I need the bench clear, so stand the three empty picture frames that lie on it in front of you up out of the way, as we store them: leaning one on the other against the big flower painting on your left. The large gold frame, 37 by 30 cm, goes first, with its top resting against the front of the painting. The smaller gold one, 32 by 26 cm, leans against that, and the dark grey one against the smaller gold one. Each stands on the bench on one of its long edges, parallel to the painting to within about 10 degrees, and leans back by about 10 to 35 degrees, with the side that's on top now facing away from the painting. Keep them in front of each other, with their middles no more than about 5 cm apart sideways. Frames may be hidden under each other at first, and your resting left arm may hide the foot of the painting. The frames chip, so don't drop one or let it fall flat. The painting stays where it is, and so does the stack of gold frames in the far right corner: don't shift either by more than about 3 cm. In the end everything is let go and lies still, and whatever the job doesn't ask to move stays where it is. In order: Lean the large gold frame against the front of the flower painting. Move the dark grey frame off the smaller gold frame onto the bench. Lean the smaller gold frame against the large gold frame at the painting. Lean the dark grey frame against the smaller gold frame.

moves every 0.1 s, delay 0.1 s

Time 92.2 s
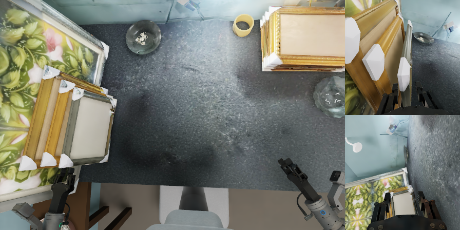C580 R576683236447512584503599488050e596620125 L382672227505527596596472504034e433622112

L523504487498500499505e516482493
L524503491e515480494
L529504491
L530504491
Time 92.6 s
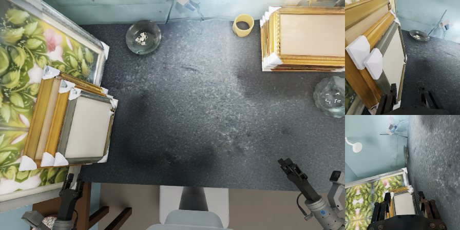C580 R576683236447512584503599488050e596620125 L392672222505528596596472503039e440616109

L517503494
L515503496499499499510e502484497
L516503497499500500510e499482496
L518504497499501499507
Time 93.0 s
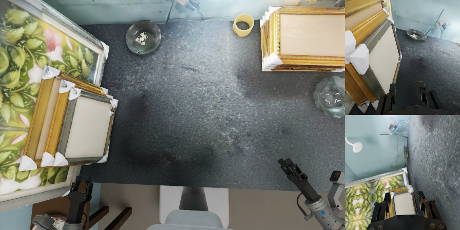C580 R576683236447512584503599488050e596620125 L399672221504528596596472504045e446611108

L514504498
L511504498
L506503498e493487497
L505503498e490485497
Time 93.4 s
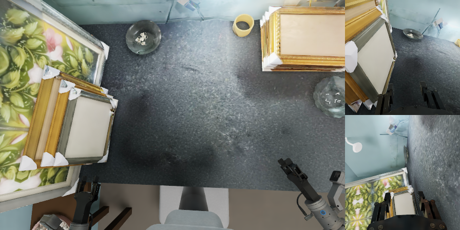C580 R576683236447512584503599488050e596620125 L404672221504527596596471504049e447608108

L509505497
L510504498
L508503498
L506503498e494489498
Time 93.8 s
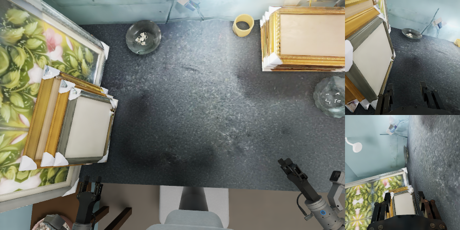C580 R576683236447512584503599488050e596620125 L407672221505527596596471503049e445605107

L503503497e492490498
L503504497
L501503498
L501503498
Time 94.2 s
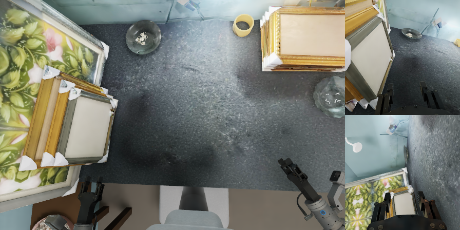C580 R576683236447512584503599488050e596620125 L408672220504528596596471504049e444603107

L501503498
L501503498
L501503498
L501503498
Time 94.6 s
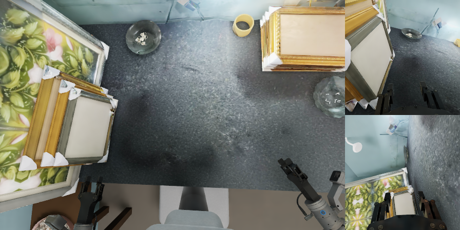C580 R576683236447512584503599488050e596620125 L408672220505528596596471504049e444603107

L500502499
L500502499
hold
hold
